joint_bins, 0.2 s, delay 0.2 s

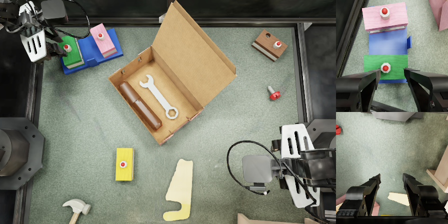R joints 6 -24 38 -2 77 3, -18 -247 166, 1 1 -100, -99 -10 -1, 43. L joints 70 -6 36 -19 50 64, 296 311 96, 10 -32 -94, -94 -33 2, 36. Camera -1 2 712, 18 1 -98, 1 -100 0

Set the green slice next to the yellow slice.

128 128 128 128 128 128 184 129 128 129 126 126 131 157
